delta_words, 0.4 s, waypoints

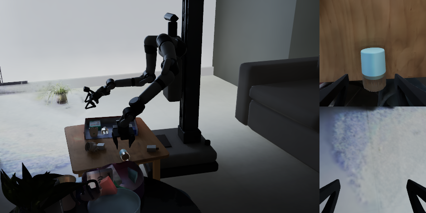R -538 783 2188, -77 64 -4, -22 -22 95, 89. L -186 748 1455, -6 99 16, 96 1 29, 61. Base. Camera 820, 0 34 94, 100 0 0

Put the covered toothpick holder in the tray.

R right 0 L right 3 down 13 away 9 ccw 2 tipright 1 close 1
